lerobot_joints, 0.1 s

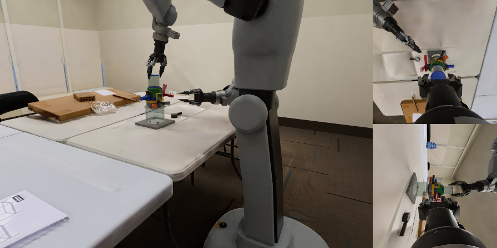R joints -28 31 -73 101 -37 -21 50, 421 -93 142, 74 67 7, -11 1 99, 31. L joints -45 -70 87 -95 3 -16 64, 510 2 246, 26 -2 -97, 6 100 0, 80. Camera -246 975 371, 49 -82 -29, -86 -51 0
{"right_j1.pos": -28.4, "right_j2.pos": 30.6, "right_j3.pos": -73.2, "right_j4.pos": 101.4, "right_j5.pos": -37.1, "right_j6.pos": -21.2, "right_j7.pos": 49.8, "right_grip.pos": 30, "left_j1.pos": -45.1, "left_j2.pos": -70.2, "left_j3.pos": 87.4, "left_j4.pos": -95.2, "left_j5.pos": 2.7, "left_j6.pos": -16.4, "left_j7.pos": 64.2, "left_grip.pos": 79}

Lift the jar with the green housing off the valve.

{"right_j1.pos": -28.4, "right_j2.pos": 30.6, "right_j3.pos": -73.2, "right_j4.pos": 101.4, "right_j5.pos": -37.1, "right_j6.pos": -21.2, "right_j7.pos": 49.8, "right_grip.pos": 32, "left_j1.pos": -44.1, "left_j2.pos": -70.5, "left_j3.pos": 87.8, "left_j4.pos": -94.7, "left_j5.pos": 3.5, "left_j6.pos": -16.2, "left_j7.pos": 63.5, "left_grip.pos": 80}
